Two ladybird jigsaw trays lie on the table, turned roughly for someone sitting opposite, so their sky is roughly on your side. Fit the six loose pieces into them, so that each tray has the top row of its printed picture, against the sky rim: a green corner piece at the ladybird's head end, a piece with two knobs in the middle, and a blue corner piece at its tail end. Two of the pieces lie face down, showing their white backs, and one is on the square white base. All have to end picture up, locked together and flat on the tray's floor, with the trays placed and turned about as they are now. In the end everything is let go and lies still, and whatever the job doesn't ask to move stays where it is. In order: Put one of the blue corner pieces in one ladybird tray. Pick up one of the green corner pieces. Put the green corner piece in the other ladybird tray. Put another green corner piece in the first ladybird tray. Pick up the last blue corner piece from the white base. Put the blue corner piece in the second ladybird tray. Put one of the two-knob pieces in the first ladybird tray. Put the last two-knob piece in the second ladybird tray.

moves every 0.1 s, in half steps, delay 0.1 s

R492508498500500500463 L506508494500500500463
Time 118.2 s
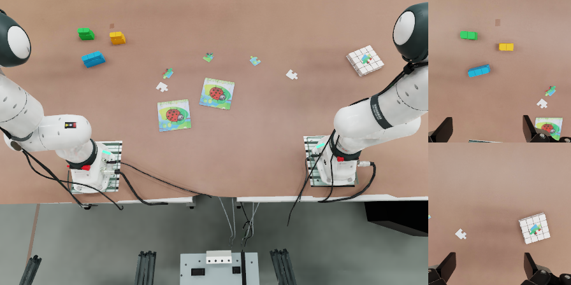C573 R637689465502600493600498509090e631624351 L369688457502599487599500514090e368625348

R484516497500500500463 L514518491500500500463
R462534492500498500465 L531540479500496500465
R444550492502496500483 L547558468502490502483
R416572487504494500500 L568584451504484502500
R401588480504492502500 L585600433506478502500
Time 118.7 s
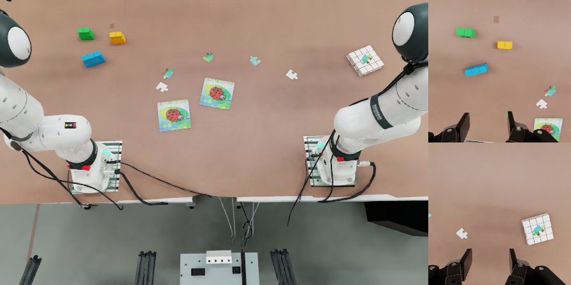C573 R632694465502600492599499511054e630624351 L373694456502599486599501516053e368625347

R383604471504490502500 L598616416508472502500
R373612463504488502500 L604628404508468504500
R368618459506486504500 L604636400510464504500
R366620458506484504500 L602638400510462504500
R368622459506484504500 L600640402510458504500
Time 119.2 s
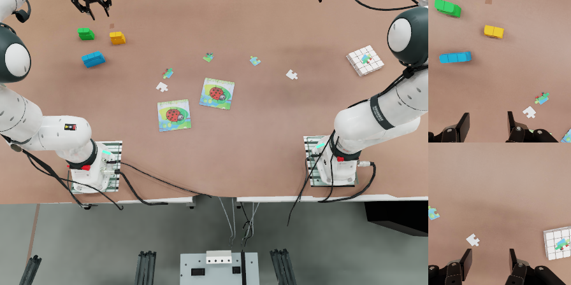C573 R610716462503600493598498521054e627624351 L392718445501599488594503533053e372623339

R367622463506482504500 L596638406510456504500
R369626469506482506500 L594638410510454504500
R369630473504480506500 L594638414510454502500
R371636477504480504500 L593640418510454502500
R373638479504480504500 L593644424510456502500
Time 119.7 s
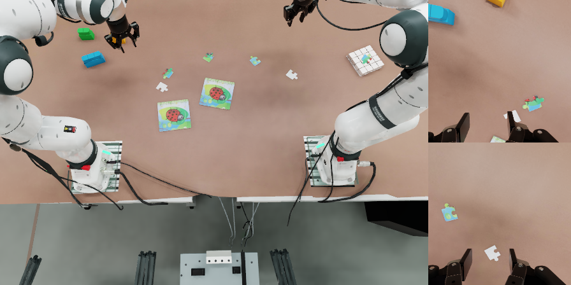C573 R585740455502600496593500536054e622625354 L412746429500600493582504557053e375623336

R375640483504482502500 L591648432508458500500
R381642485504480500500 L587652437506460500500
R390638488504480500500 L570638453506464502500
R396636492504482500500 L558624464504466502500
R414616498504484500500 L539596480504472502500
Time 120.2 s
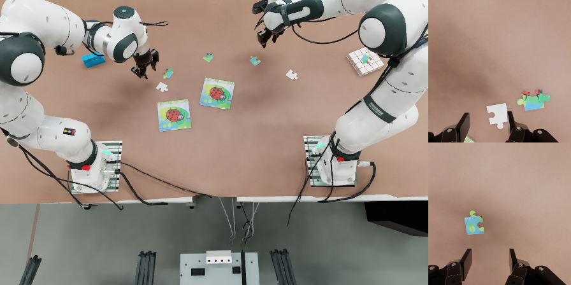C573 R560769448500600497587502550054e613633368 L430775415500600498563502578053e380626346

R430598507506486498500 L524572491504476500500
R449570514506488498500 L510546500506482502500
R463550519506490500500 L504530508506486502500
R477530521506494500500 L502516510506492502500
R485520521504496500500 L502510510506496500500
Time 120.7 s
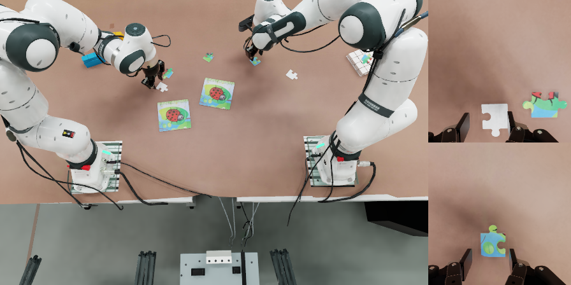C573 R551785447500600498582502557054e607641377 L433786412500600498553502585053e383630356

R489512518 L502506510
R491508518 L502506510
R491506516 L500506508
R491506516504496498500 L500504508
R493504516506496498500 L500504508
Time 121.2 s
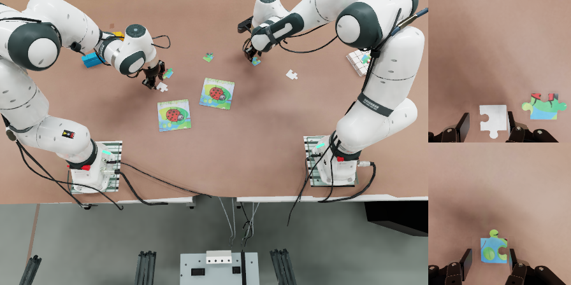C573 R551786447500600498582502557054e606642378 L433786412501600499553501585053e384631357

R491502516 L500502508
R493502516 L500502506
R493502516
R495502514
R498502510
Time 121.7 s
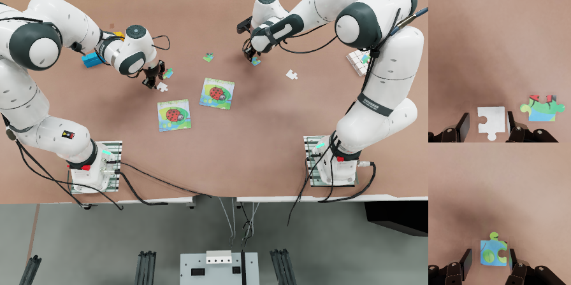C573 R550787448500600499581500559054e606643379 L433787413500600500552500585053e384631357

R498502506
hold
hold
hold
hold
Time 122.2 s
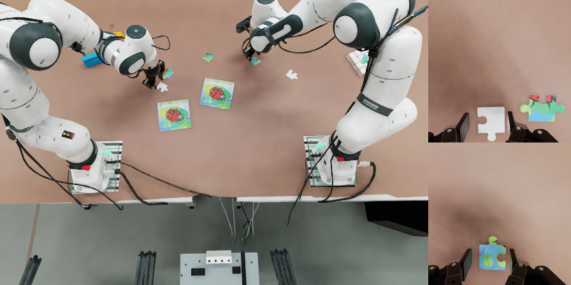C573 R550787449500600500581500559054e605643379 L433787413500600500552500585053e384631357

hold
R502502500 L500504502
R502508500 L502508502
R502510500 L502512502
R502514500 L504514504
R502514500 L504514504
R500512500 L504512504
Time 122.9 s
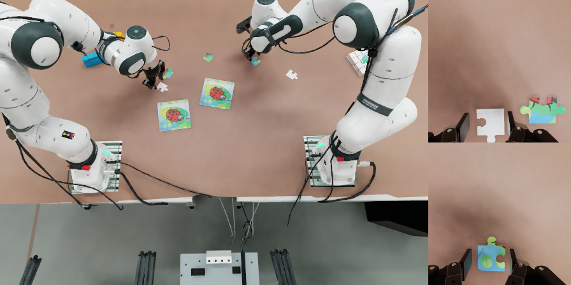C573 R550788449500600500581500559054e605644380 L433788414500600500553500585053e384632358

R500510500 L504512502
R500508500 L502510502
R498508502 L502508500
R498508502 L502508500
R498508502 L502506500
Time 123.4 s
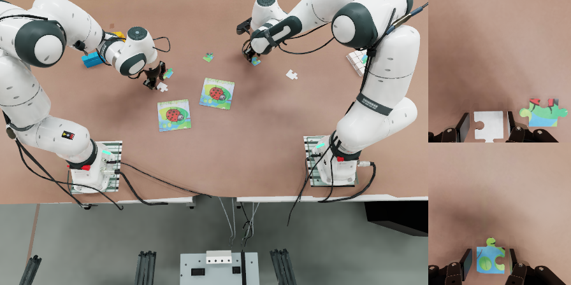C573 R550790449500600500581500559054e605645380 L433790414500600500553500585053e385633360

R498508500 L502506500
R500506500 L502506500
R500506500 L502506500
R500506500 L502506500
R500506500 L502506500
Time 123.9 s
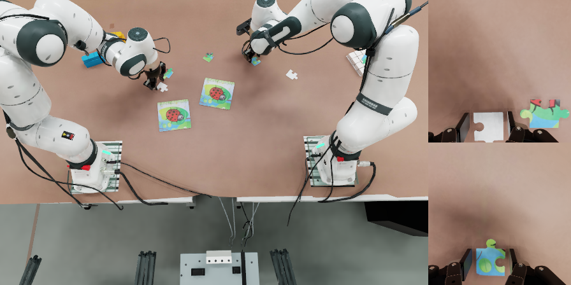C573 R550791449500600500581500559054e604645381 L433791414500600500553500585053e385634361

R498506500 L502506500
R498506500 L500506500
R498504502500502500494 L500504502500500500495
R500504502500502500494 L500504502500500500495
R500502500500502500495 L500502500500500500495
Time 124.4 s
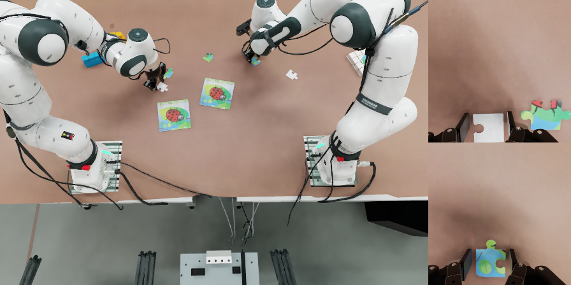C573 R550792449500600500581500558051e604646381 L433792414500600500553500585050e386634362

R500502498
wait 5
R502502498
L500502498
hold
R502502498
R502504498 L500502500
R502504498498500500494 L498502500500500500495
R502504498498500500494 L498502500500500500495
R502504498498500500489 L500502500500500500490
